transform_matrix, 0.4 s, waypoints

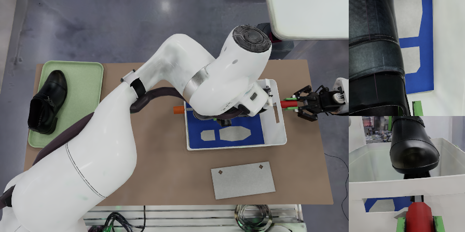R 521 -425 102, -4 100 0, 100 4 0, 29. L 461 -139 192, -16 0 -99, -98 -8 16, 5. Camera 305 3 847, 23 -1 -97, -2 -100 0
right matrix: 0.004 0.999 -0.036 0.521 -0.001 0.036 0.999 -0.425 1.000 -0.004 0.001 0.102; gripper: 0.029
left matrix: 0.082 -0.984 -0.160 0.461 -0.997 -0.082 -0.001 -0.139 -0.012 0.159 -0.987 0.192; gripper: 0.005

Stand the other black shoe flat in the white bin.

right matrix: 0.419 0.907 -0.040 0.520 0.019 0.035 0.999 -0.424 0.908 -0.419 -0.003 0.102; gripper: 0.044
left matrix: 0.081 -0.985 -0.150 0.465 -0.997 -0.083 0.002 -0.137 -0.015 0.149 -0.989 0.191; gripper: 0.000
